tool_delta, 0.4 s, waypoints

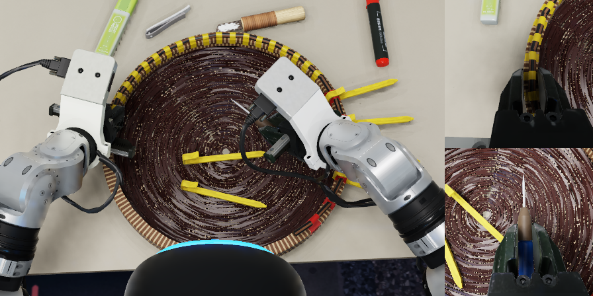R 54 819 345, -56 69 46, 66 3 75, 13. L -149 818 370, 19 68 71, 97 0 -26, 14. Camera 864, -1 93 36, 100 1 0

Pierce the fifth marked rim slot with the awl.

R499508524497501499487 L500499500500501500486
